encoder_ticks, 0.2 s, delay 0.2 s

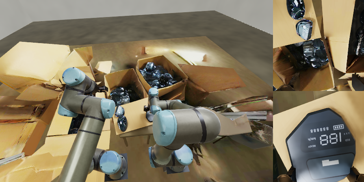R joints 87 -88 134 -136 -91 7, 395 -108 387, 0 0 -100, 16 99 0, 82. L joints 73 -126 112 -104 -82 -14, 377 281 763, 49 -1 -87, 1 100 0, 87. Camera -123 53 1306, 66 -4 -75, -9 -100 -3
3043,1051,3567,497,1015,2131,82,2877,611,3322,862,1110,1887,87

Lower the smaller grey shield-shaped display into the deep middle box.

3043,1014,3547,552,1015,2131,41,2877,611,3322,862,1110,1887,88
